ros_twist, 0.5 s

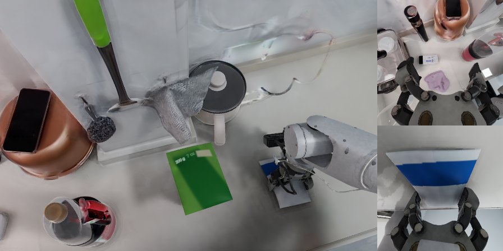R 330 -331 6, -21 3 -98, -12 -99 0, 97. L 355 446 303, 74 -30 -60, -38 -93 -1, 121. Camera 234 -10 866, 38 -11 -92, -28 -96 0

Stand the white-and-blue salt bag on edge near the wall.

right_twist: {linear: {x: 0.000, y: 0.002, z: 0.001}, angular: {x: -0.01, y: 0.00, z: 0.00}}
right_gripper: {position: 0.079}
left_twist: {linear: {x: 0.000, y: 0.000, z: 0.000}, angular: {x: 0.00, y: 0.00, z: 0.00}}
left_gripper: {position: 0.121}
